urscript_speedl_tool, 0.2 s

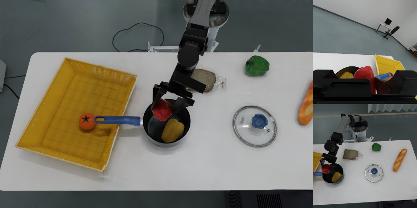R 18 681 277, -41 40 -82, -89 -38 25, 58. Camera 853, 0 91 41, 100 0 0

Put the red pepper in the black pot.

speedl(in_tool([0.002, 0.002, 0.001, 0.00, 0.00, 0.00]), a=5)
rq_move(193)
